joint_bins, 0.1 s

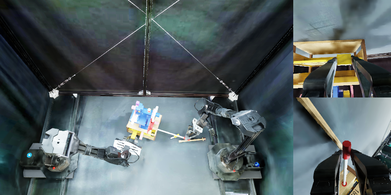R joints -67 10 46 45 68 106, 131 -252 41, -57 46 -68, -68 19 71, 13. L joints -4 18 28 61 52 60, 125 63 56, 67 -22 -71, 30 95 0, 24. Camera -214 21 1231, 45 -3 -89, 0 -100 3

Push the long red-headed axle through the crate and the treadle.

129 129 127 129 128 129 0 128 128 128 128 128 128 54
